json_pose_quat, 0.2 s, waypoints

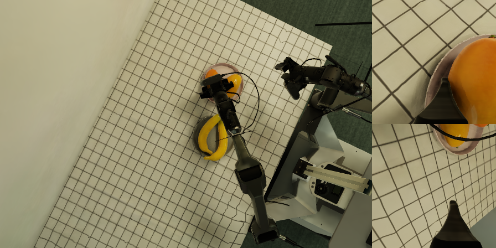R 228 -290 190, 56 -2 -83, 80 -25 55, 46. L 447 -168 37, 41 -48 -78, -69 -72 8, 61. Camera 433 118 1435, 3 -5 -100, -90 -44 0
{"right": {"position": [0.228, -0.290, 0.190], "rotation": [0.188, 0.759, 0.581, 0.228], "gripper": 0.046}, "left": {"position": [0.447, -0.168, 0.037], "rotation": [0.160, 0.880, -0.338, 0.293], "gripper": 0.061}}

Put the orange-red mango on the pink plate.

{"right": {"position": [0.228, -0.290, 0.191], "gripper": 0.047}, "left": {"position": [0.447, -0.169, 0.037], "gripper": 0.075}}
